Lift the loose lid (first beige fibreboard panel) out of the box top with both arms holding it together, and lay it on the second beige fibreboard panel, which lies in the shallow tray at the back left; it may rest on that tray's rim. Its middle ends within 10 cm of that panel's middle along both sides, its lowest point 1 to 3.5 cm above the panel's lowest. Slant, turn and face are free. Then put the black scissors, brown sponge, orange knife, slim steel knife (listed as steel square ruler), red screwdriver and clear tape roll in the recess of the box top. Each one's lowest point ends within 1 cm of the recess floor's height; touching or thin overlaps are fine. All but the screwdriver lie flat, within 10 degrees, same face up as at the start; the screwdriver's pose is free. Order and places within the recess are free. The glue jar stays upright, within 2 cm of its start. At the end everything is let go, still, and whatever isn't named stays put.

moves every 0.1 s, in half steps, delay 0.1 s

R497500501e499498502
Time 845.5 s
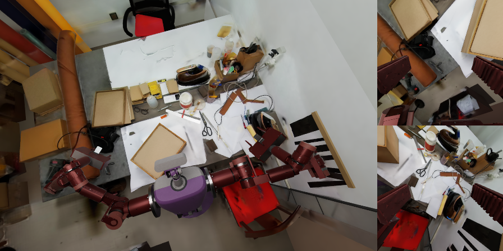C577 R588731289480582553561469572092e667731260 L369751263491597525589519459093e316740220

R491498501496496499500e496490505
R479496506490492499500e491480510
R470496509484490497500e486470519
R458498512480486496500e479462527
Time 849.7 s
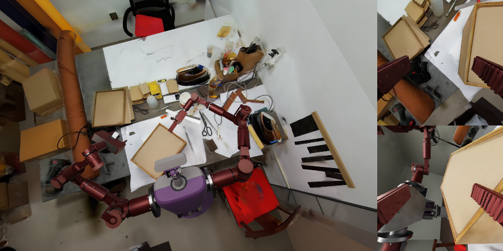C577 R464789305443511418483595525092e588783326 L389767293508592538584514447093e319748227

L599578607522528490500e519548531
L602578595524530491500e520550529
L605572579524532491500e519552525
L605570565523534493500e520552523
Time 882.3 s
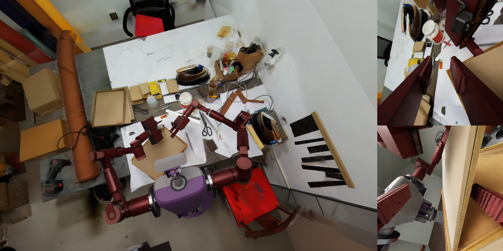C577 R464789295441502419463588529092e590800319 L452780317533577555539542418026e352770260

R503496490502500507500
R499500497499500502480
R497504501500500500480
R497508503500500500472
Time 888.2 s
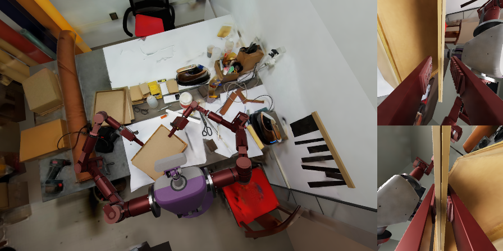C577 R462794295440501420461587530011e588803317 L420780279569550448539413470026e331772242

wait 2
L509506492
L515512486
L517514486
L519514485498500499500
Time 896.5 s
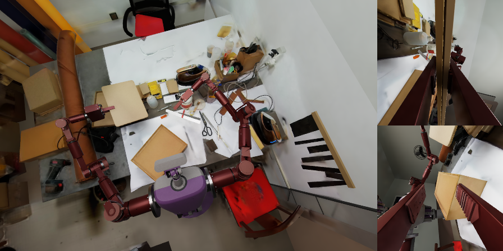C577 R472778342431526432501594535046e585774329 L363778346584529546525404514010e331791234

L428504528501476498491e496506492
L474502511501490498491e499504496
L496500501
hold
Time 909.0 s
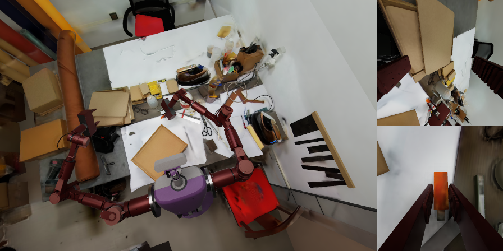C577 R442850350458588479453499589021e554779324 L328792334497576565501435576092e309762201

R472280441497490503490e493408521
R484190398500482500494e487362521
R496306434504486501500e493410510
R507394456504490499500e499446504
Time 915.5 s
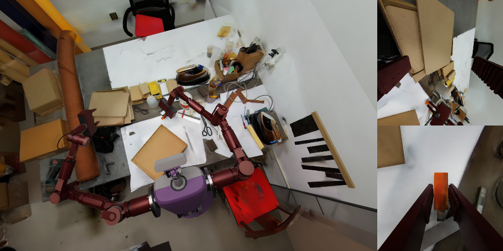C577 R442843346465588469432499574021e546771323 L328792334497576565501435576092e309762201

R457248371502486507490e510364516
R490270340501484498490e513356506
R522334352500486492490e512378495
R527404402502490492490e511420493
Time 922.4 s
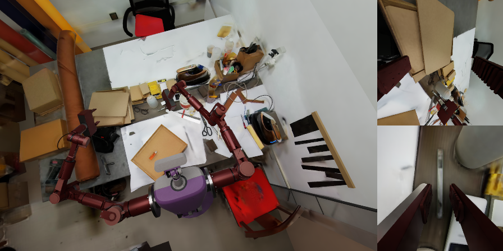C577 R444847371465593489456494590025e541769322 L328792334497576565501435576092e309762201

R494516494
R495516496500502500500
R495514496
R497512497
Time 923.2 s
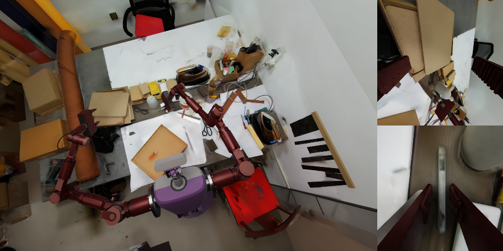C577 R442853370465593490457494590024e538771320 L328792334497576565501435576092e309762201

R498506499
R498506499
R498502499500502500476
R500500500500502500476
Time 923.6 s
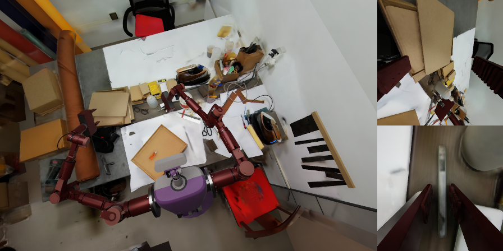C577 R442854369465593490457494590018e538771320 L328792334497576565501435576092e309762201

R500500500500500500488
R500500500500500500488
R500500500500500500488
R500488500
R500476500
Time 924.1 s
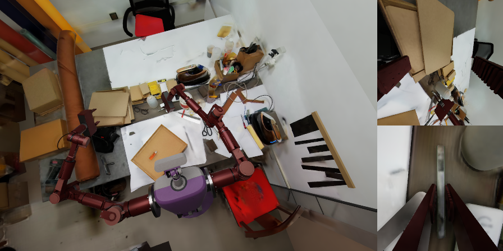C577 R442854369465593490458494590012e538771320 L328792334497576565501435576092e309762201

R500480500
R500492500
hold
hold
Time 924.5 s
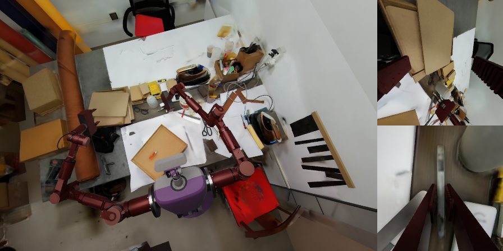C577 R442851369465593490458494590012e539770321 L328792334497576565501435576092e309762201

hold
R495472494e501488503
R484404476497496503490e513466512
R478332451496490505490e526440519
R491298428499488502490e535424522
R512302416501486498490e540420519
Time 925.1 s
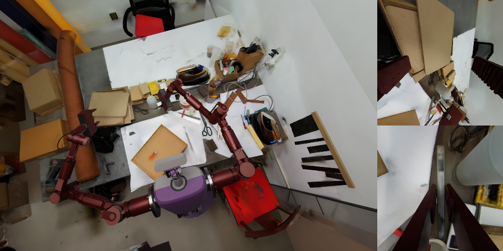C577 R439827361464592486454495589012e543762323 L328792334497576565501435576092e309762201

R527338420503486497490e536428513
R524402451503492497490e525454508
R512462483e508480502
R503492499
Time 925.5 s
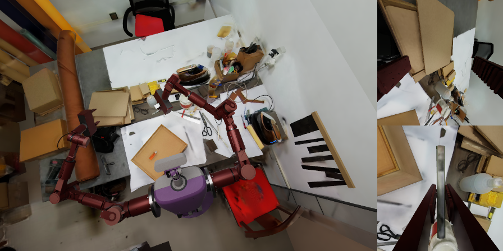C577 R443798347467593484447495585012e549750326 L328792334497576565501435576092e309762201

hold
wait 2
R496500486502498501490e500500500
R481498452502494501490e496502499
R469498406502490501490e489504496
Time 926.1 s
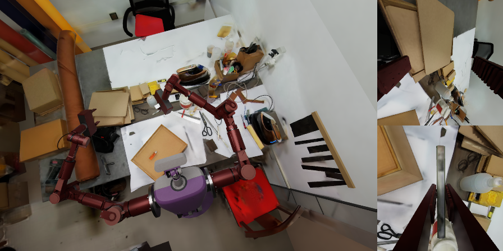C577 R442798345468593485447495584012e549749326 L328792334497576565501435576092e309762201

R462500360502484501490e485508495
R469504327500480500490e481508494
R483508302498476499490e479510493
R505514290498474499490e480512491
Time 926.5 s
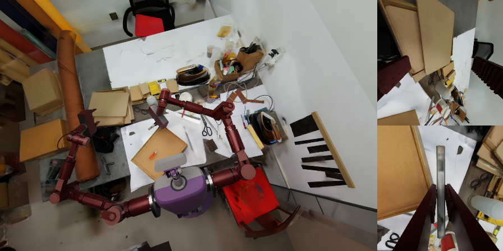C577 R436798313469593481437495577012e546751325 L328792334497576565501435576092e309762201

R527516295499476497490e483510493
R544518308497478497490e482508492
R552518340497480497490e485508493
R549516383497484497490e489506494
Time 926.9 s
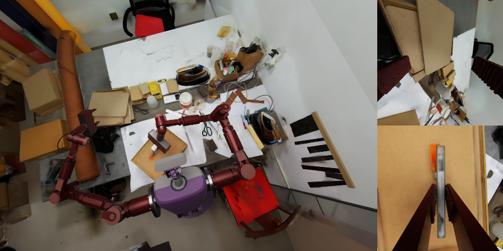C577 R442801271475593475425497566012e543753324 L328792334497576565501435576092e309762201

R532510431499490497490e492504498
R513504473e496502499
R502500494
hold
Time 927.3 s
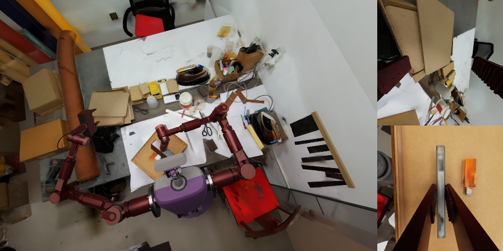C577 R448803258478593472421499561012e541754323 L328792334497576565501435576092e309762201

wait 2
R500512500
R500524500
R500526500
R500522500
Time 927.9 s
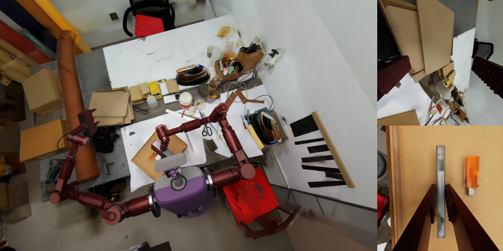C577 R448806258478593472421500562012e542755323 L328792334497576565501435576092e309762201

R500518500
R500512500
R500510500
R500508500
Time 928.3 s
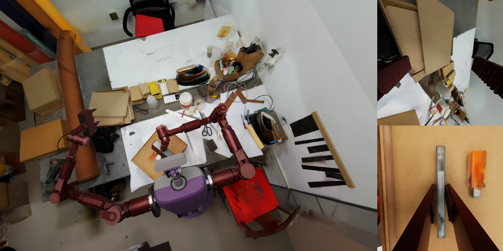C577 R448809258478593472421500562012e542757323 L328792334497576565501435576092e309762201

R500506500
R500504500500500500514
R500502500500500500514
R500500500500500500506
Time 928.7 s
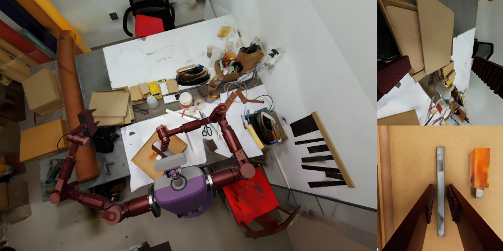C577 R448811258478593472421500562022e542757323 L328792334497576565501435576092e309762201

hold
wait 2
R500490500
R500480500
R500474500500500500527
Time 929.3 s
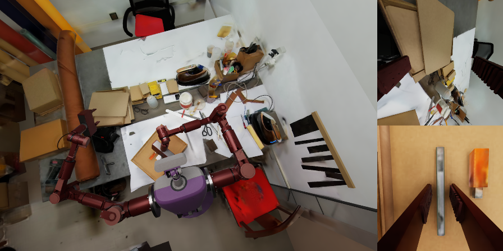C577 R448810258478593472421500561026e542757323 L328792334497576565501435576092e309762201

R500472500500500500527
R500472500500500500508
R500478500
R500490500
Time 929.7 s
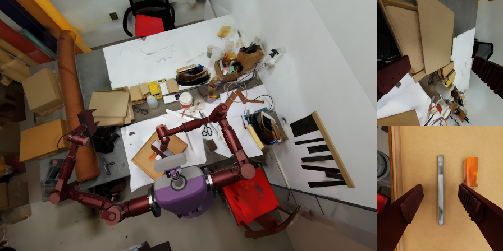C577 R448804258478593472421499561052e541754323 L328792334497576565501435576092e309762201

hold
hold
hold
R505502518502498501500e509500505
R521502565507498498500e535494515
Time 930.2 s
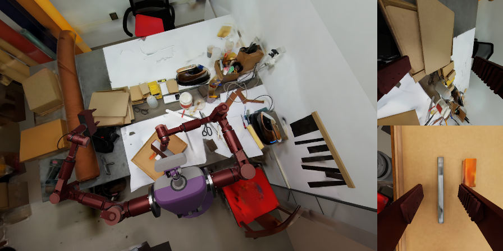C577 R448803259478594472421499561052e543753324 L328792334497576565501435576092e309762201

R545500623512498495500e566488525
R570496665516496495500e592482529
R592490680517496493500e607478527
R607484674516496490500e611478520
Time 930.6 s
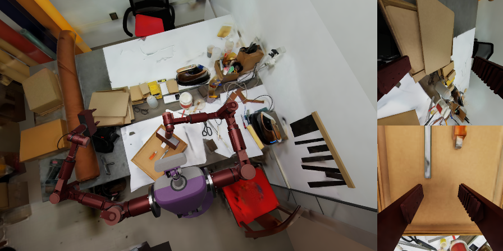C577 R459803286482596481418496557052e556751328 L328792334497576565501435576092e309762201

R606482649511496491500e601482513
R592484613508496494500e582486507
R560490569506500495500e554490502
R523496526e519494500
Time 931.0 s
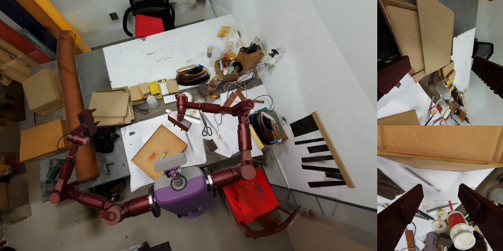C577 R479800314488599488416496555052e575747331 L328792334497576565501435576092e309762201

R505498506
hold
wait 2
R501516509503498499500e500500500
R508560534515498492500e500498500
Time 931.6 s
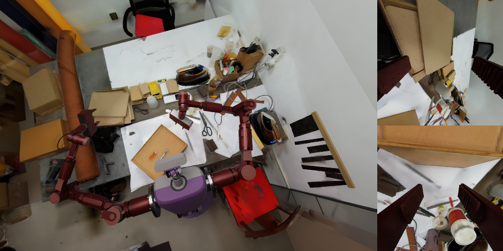C577 R481800316489599489416497555052e577747331 L328792334497576565501435576092e309762201

R523608568530496484500e500494500
R543638595540490479500e501492498
R563644614546484475500e503488499
R577632621546478473500e503486499
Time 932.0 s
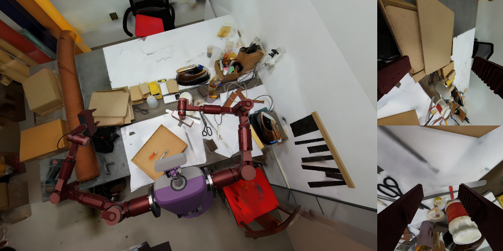C577 R488824332501599512413495548052e578746330 L328792334497576565501435576092e309762201

R578604611541476475500e503486499
R570576591534478479500e503488499
R546542554519486485500e500492500
R516514522506494494500e498498499
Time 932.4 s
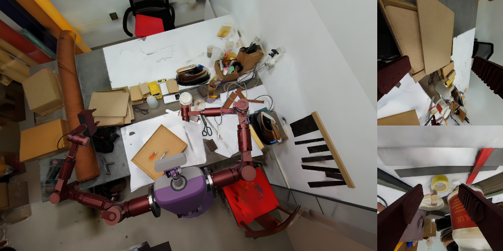C577 R503844353513591540406499533052e578743330 L328792334497576565501435576092e309762201

R503502505
hold
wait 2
R501510504
R501518509
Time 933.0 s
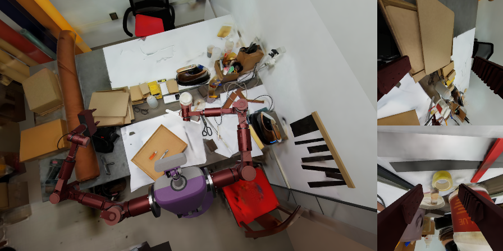C577 R504845355513590542405500531052e578743330 L328792334497576565501435576092e309762201

R502520507
R502518507
R502516507
R502514507
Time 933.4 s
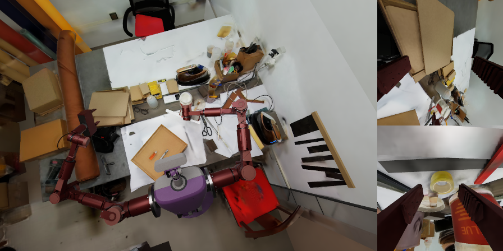C577 R504849357513590542405499531052e578745330 L328792334497576565501435576092e309762201

R502512507
R500512506
R501510504
R501510503
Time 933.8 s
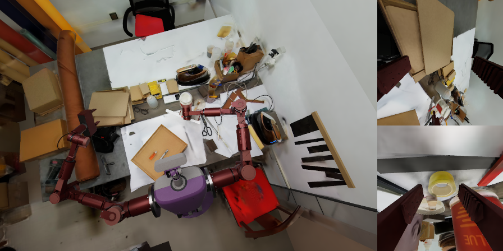C577 R504851358513590542405499531052e578746331 L328792334497576565501435576092e309762201

R501506503
R501504503
R501506503
R501506503
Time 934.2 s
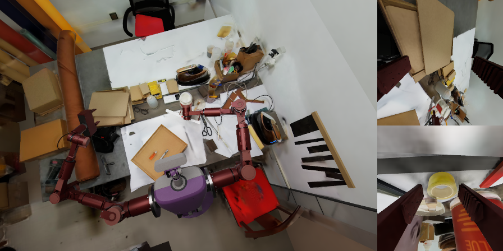C577 R505852359513590542405499531052e578747331 L328792334497576565501435576092e309762201

R499504502500500500460
R500500500500500500460
R500500500500500500460
R500500500500500500460
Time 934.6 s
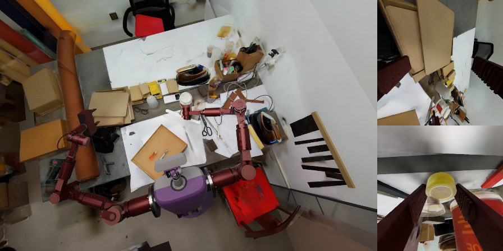C577 R505853359513590542405499531041e578747331 L328792334497576565501435576092e309762201

R500500500500500500460
R500488500
R500476500
R500480500
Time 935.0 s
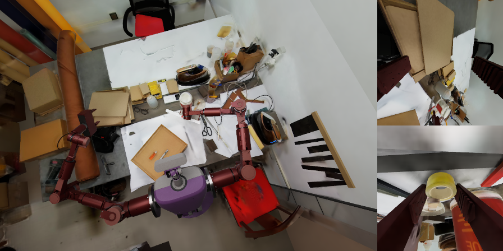C577 R505852359513590542405500531041e578747331 L328792334497576565501435576092e309762201

R500492500
hold
hold
hold
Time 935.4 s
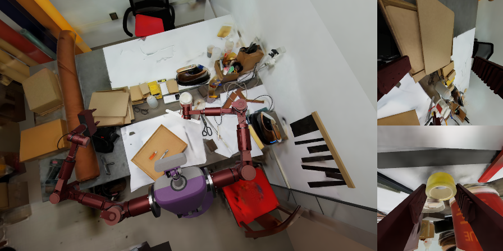C577 R505850360513590542405499532041e578746331 L328792334497576565501435576092e309762201

R500508500
R499514497
R499510497
R497506495
R496506492
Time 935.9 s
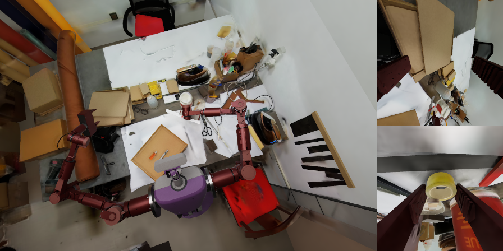C577 R505851359513590542405500531041e578747331 L328792334497576565501435576092e309762201

R497504491
R497502491
R495500490
R494498492
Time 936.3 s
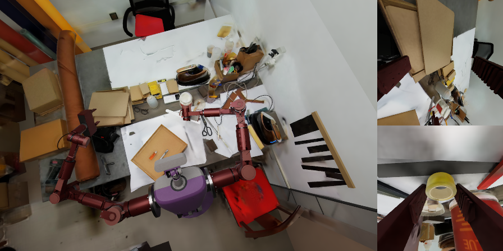C577 R504852357513590542405499532041e577747331 L328792334497576565501435576092e309762201

R495490490
R492482485
R491478482
R495486490
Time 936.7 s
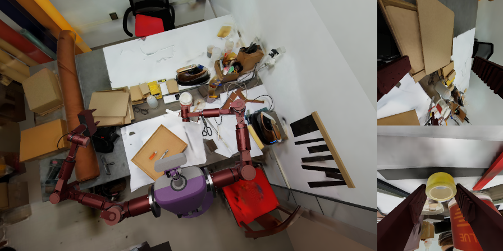C577 R503850355513590542405500532041e576746331 L328792334497576565501435576092e309762201

R499496497
hold
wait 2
R489482494499494502490e501488498
R460434481497480503490e499460496
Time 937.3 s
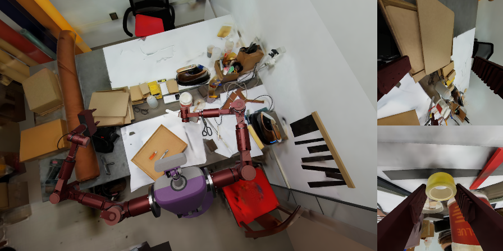C577 R502848353513590542405499531041e575743330 L328792334497576565501435576092e309762201

R429376461496462505490e498426487
R412332434496448505490e501398477
R413308412499438504490e504382468
R427314397503434503490e509384459
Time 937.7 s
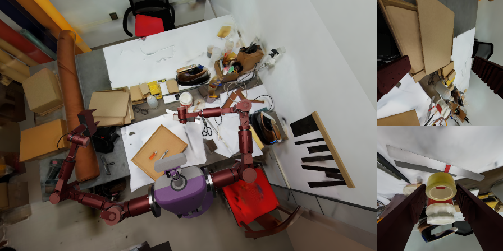C577 R487820342497591540400497499041e575728327 L328792334497576565501435576092e309762201

R448334391506438500490e510392455
R469376406509450499490e509416459
R484428443507470498490e507450473
R496472478503488499490e504480489
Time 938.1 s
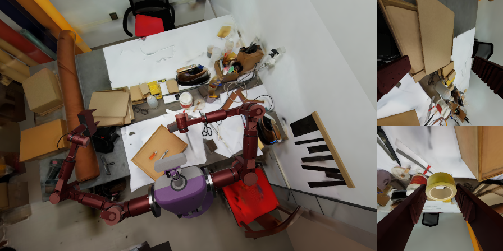C577 R477790321481590540409499459041e577709319 L328792334497576565501435576092e309762201

R499494496
hold
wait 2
R483506486500490500490e489502501
R442524444498464499490e460504500
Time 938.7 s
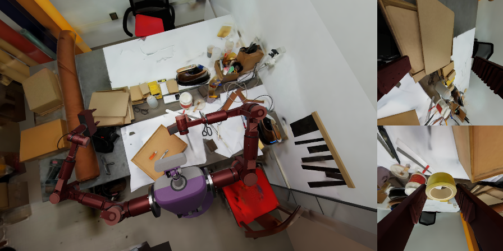C577 R476788319480590539411500455041e575707318 L328792334497576565501435576092e309762201

R399542395499436497490e425506497
R381554353501420498490e402512492
R388556335500418500490e401516490
R413548349499430502490e416514486
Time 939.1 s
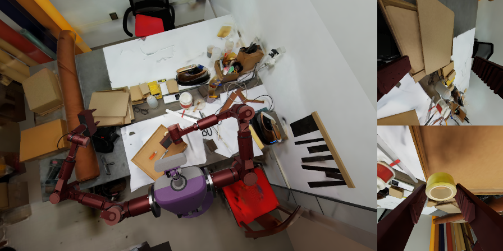C577 R456797295464590525443500418041e562708317 L328792334497576565501435576092e309762201

R450530398499456502490e447510490
R484512459500484500490e478504495
R496502492
hold
